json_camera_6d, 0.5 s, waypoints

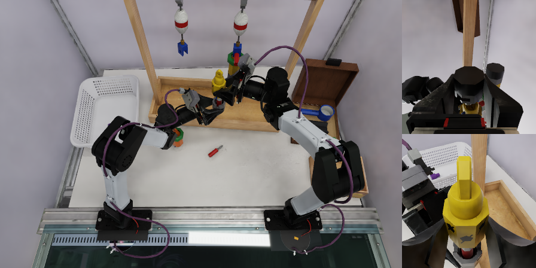R 60 -158 846, -92 -32 21, 38 -80 46, 44. L 60 -105 927, 90 -43 -2, -37 -80 47, 47. Camera 948, -2 -50 -87
{"right": {"position": [0.060, -0.158, 0.846], "rotation": [-0.017, -0.506, -0.862, 0.384, -0.800, 0.462], "gripper": 0.044}, "left": {"position": [0.060, -0.105, 0.927], "rotation": [0.214, 0.421, 0.881, -0.369, -0.801, 0.472], "gripper": 0.047}}

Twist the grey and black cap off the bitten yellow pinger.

{"right": {"position": [0.062, -0.163, 0.831], "rotation": [-0.013, -0.504, -0.864, 0.385, -0.800, 0.461], "gripper": 0.030}, "left": {"position": [0.057, -0.103, 0.927], "rotation": [0.220, 0.420, 0.881, -0.369, -0.800, 0.474], "gripper": 0.032}}
